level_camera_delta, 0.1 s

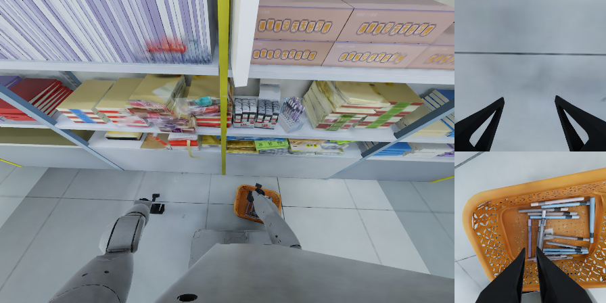R 203 1041 229, 1 99 13, 92 5 -38, 19. L -513 1104 157, 0 100 0, 100 0 -1, 89. Base. Camera 1153, 1 85 53, 100 -1 0

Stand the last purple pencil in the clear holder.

R503520499495500500501 L500500500500500500500 B500500500
